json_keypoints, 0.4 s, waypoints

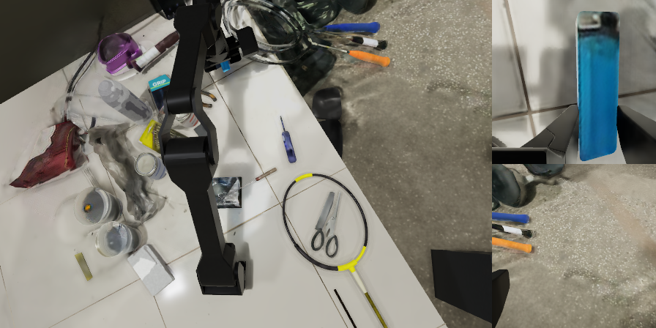R 345 -315 297, 77 -1 -64, -1 -100 1, 86. L 522 348 62, 25 8 -97, 32 -95 0, 16. Camera 91 144 764, 22 18 -96, 4 -98 -18
{"right": {"points": [252.6, -313.1, 374.0, 345.2, -261.8, 296.5, 344.0, -367.8, 297.5]}, "left": {"points": [492.2, 337.7, 178.3, 527.4, 330.6, 62.3, 515.9, 365.1, 62.4]}}

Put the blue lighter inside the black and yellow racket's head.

{"right": {"points": [252.5, -313.1, 374.1, 345.2, -261.8, 296.8, 344.0, -367.8, 297.7]}, "left": {"points": [492.2, 337.7, 226.7, 526.8, 338.0, 111.3, 520.2, 357.8, 111.2]}}
